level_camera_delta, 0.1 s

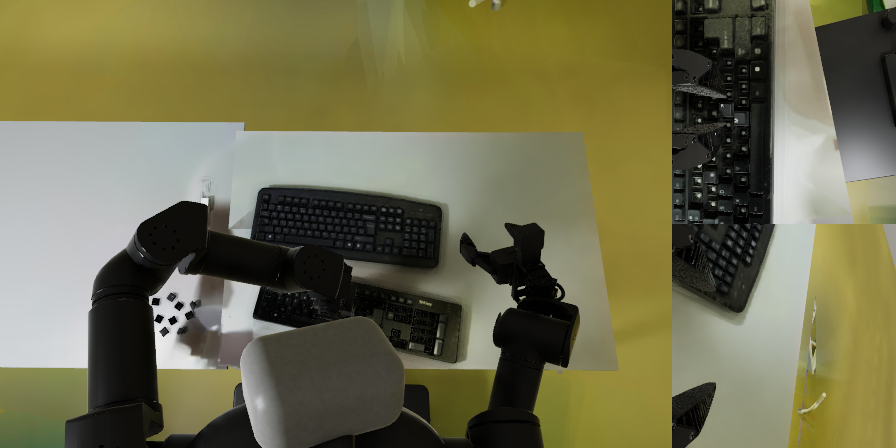R 323 1180 406, -21 59 78, 97 2 24, 92. L -8 1261 237, 0 100 0, -98 0 22, 27. Camera 1301, -1 94 33, 100 1 0

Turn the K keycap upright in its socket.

L500505500500501500501
